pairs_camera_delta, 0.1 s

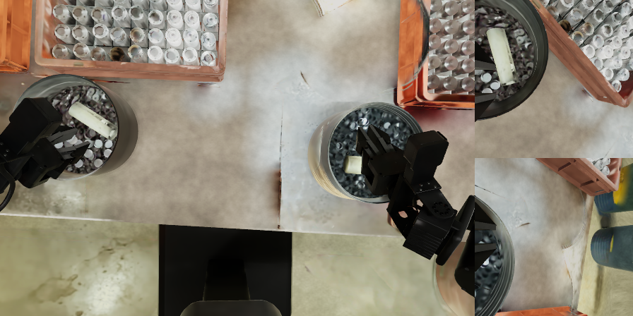R 251 -43 658, -18 -70 69, 98 -20 5, 15. L -299 -30 625, 27 -29 92, 66 75 4, 26. Camera 867, 4 2 -100

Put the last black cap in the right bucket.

R: position x=+26 y=-10 z=+21 rotation rx=-0.5 ry=+0.9 rz=+1.1 grip=-6 | L: position x=+0 y=+0 z=+0 rotation rx=+0.1 ry=+0.1 rz=+0.0 grip=-1
